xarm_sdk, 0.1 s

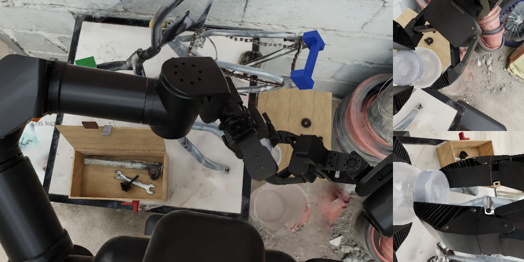R 287 -135 245, 16 74 -66, 97 -24 -4, 76. L 293 -122 308, -13 -42 -90, -50 81 -31, 51. Camera 155 13 1051, 22 2 -98, 9 -100 0
right.set_servo_cartesian([287.2, -135.3, 244.7, -176.6, -49.0, 73.6])
right.set_gripper_position(684)
left.set_servo_cartesian([293.0, -121.5, 308.4, -160.9, -18.5, -154.7])
left.set_gripper_position(460)

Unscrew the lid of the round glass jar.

right.set_servo_cartesian([288.7, -136.5, 244.4, -176.7, -48.9, 73.5])
right.set_gripper_position(310)
left.set_servo_cartesian([295.7, -116.0, 319.3, -160.8, -18.4, -154.6])
left.set_gripper_position(90)
